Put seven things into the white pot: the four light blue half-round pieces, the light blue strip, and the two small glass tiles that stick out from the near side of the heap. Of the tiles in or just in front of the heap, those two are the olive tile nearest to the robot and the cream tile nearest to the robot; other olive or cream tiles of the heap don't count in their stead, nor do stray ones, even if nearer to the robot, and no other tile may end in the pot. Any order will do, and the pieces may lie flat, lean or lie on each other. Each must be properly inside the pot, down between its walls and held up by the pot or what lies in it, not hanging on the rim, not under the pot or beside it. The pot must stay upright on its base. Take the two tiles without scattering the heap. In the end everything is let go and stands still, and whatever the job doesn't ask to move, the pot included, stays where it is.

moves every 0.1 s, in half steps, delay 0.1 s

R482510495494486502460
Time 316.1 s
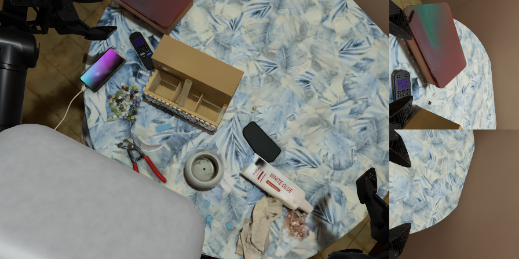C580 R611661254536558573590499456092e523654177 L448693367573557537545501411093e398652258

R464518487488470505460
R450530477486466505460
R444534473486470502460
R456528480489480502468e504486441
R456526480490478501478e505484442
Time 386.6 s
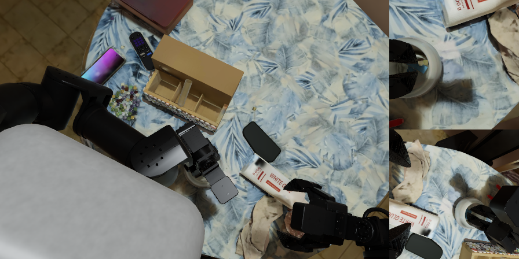C580 R553683233459591509521500598092e572600145 L511715257511598482416500445012e430650289

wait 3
L497476505496500498500
L492450509495500497500
L483428529495500494500
L474418539495500494500
L463436552495498494540
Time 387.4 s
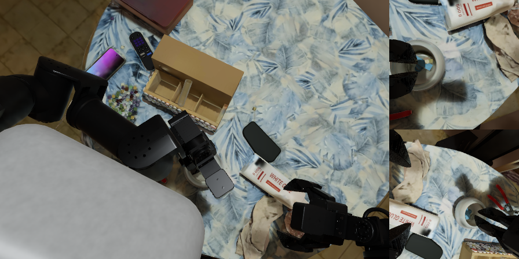C580 R553683233459591509521500598092e572600145 L508705259513597478416499446012e426647294

L461454553495498494540e442464552
L459470550497498497540e442464546
L460472554499500496540
L454478554496500496540
L453484555497498497532
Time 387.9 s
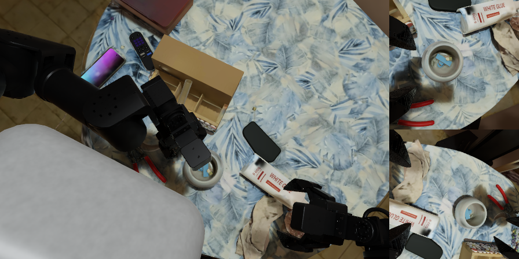C580 R553683233459591509521500598092e572600145 L498695271516595474416499446068e412639304

L453482555497498497518
L453482555496498496507
L454482557497498497500
L453482558497498497500e430444511
L451482557497498497500
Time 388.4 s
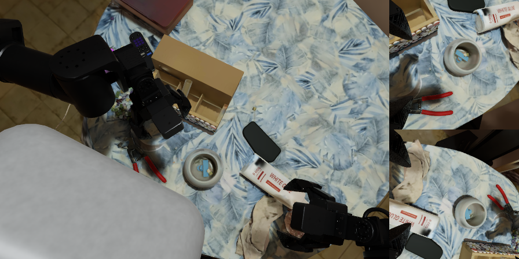C580 R553683233459591509521500598092e572600145 L486691283518593469416499446093e393629307

L451484559500498497500
L454482557497498497500
L451484557
L455486558500498497500
L469492538
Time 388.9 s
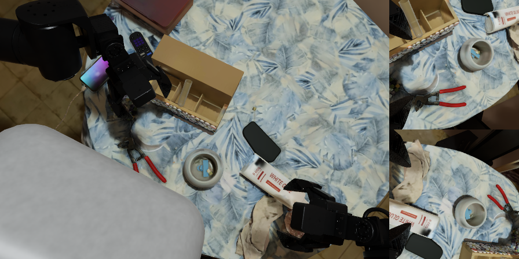C580 R553683233459591509521500598092e572600145 L474687295521592466416500446093e378613309

L474494534
L477494526497500500500
L478494530
L481496527
L485496519499498499500
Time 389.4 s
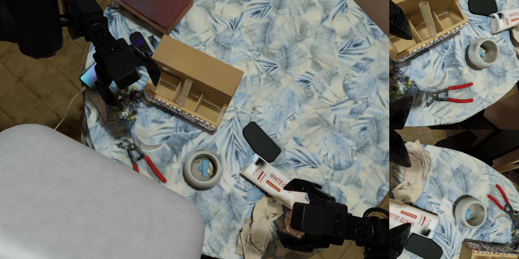C580 R553683233459591509521500598092e572600145 L469685301522591465416500446093e374600311

L486498515
L486500518e498470504
L488498513e496488498
L491498511
L491496511
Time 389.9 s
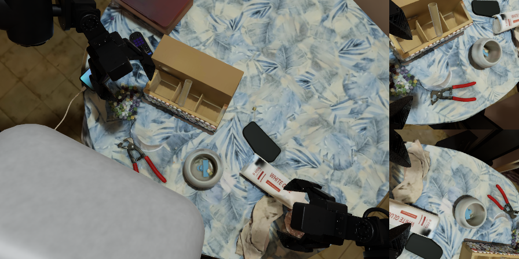C580 R553683233459591509521500598092e572600145 L466684304523591464416500446093e373592312

L495498507
L501500504
hold
hold
hold
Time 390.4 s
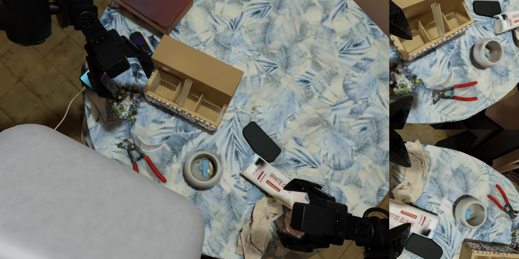C580 R553683233459591509521500598092e572600145 L465684306523591465416500445093e371594311

hold
hold
hold
hold
hold
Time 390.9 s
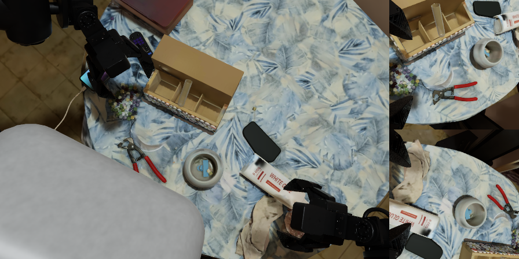C580 R553683233459591509521500598092e572600145 L465684306523591465416500445093e371594311

hold
hold
hold
hold
hold
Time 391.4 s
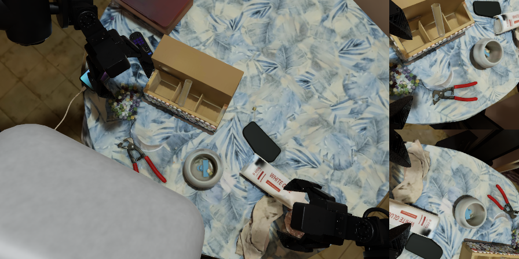C580 R553683233459591509521500598092e572600145 L465684306523591465416500445093e371594311

done
